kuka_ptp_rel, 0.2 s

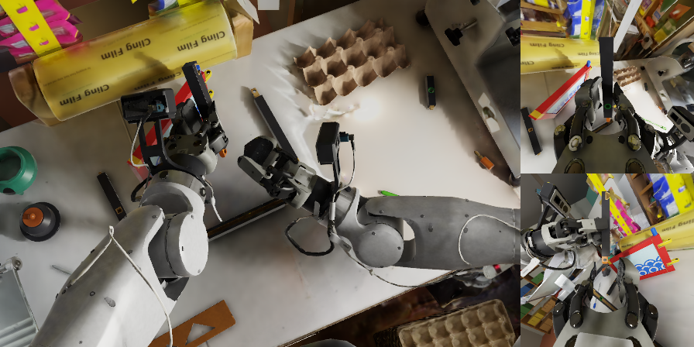R joints 8 -26 -24 -121 24 -5 -38, 483 -95 222, 75 62 23, 61 -51 -61, 37. L joints 116 83 -128 -102 -91 7 16, 552 -56 277, 77 -49 -39, -35 -86 38, 18. Camera 200 2 1063, 28 -12 -95, -39 -92 0

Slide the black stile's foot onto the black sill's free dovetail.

R: PTP_REL {A1 0.40, A2 -2.33, A3 0.91, A4 1.29, A5 1.51, A6 1.61, A7 0.23}
R: GRIP(38.2)
L: GRIP(3.4)
